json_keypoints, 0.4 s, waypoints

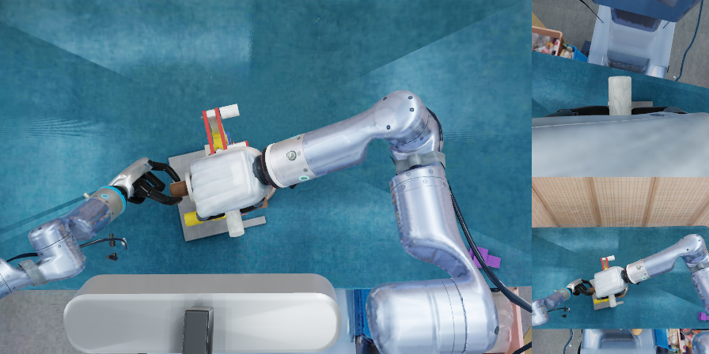R 311 18 380, -41 -10 -91, -23 97 0, 21, tips -15 95 112, -33 110 140, -35 76 91, -47 74 74, -61 70 60. L 375 145 127, -7 -91 -40, 79 20 -58, 46, tips 10 90 125, 30 124 149, 31 83 91, 43 84 73, 56 79 58. Camera 235 -33 1152, 16 0 -99, 1 -100 0
{"right": {"points": [360.5, 30.3, 488.6, 316.0, -1.7, 379.9, 306.5, 38.6, 379.8], "thumb": [-14.8, 94.9, 112.1], "index": [-33.0, 109.6, 140.3], "middle": [-34.7, 76.2, 90.9], "ring": [-47.1, 74.2, 74.3], "little": [-60.6, 69.5, 60.1]}, "left": {"points": [383.5, 254.8, 175.2, 401.7, 151.9, 107.5, 349.2, 138.7, 146.1], "thumb": [10.4, 90.5, 125.4], "index": [30.4, 124.5, 148.6], "middle": [30.6, 83.4, 90.8], "ring": [42.9, 84.4, 72.6], "little": [56.4, 78.9, 58.2]}}

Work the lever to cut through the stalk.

{"right": {"points": [332.7, 23.1, 457.2, 310.6, 7.1, 340.0, 306.1, 26.6, 339.9], "thumb": [-15.0, 94.7, 112.5], "index": [-32.9, 108.8, 140.0]}, "left": {"points": [383.5, 254.7, 175.4, 404.4, 152.7, 105.5, 346.5, 138.0, 148.2], "index": [30.4, 124.2, 148.5]}}
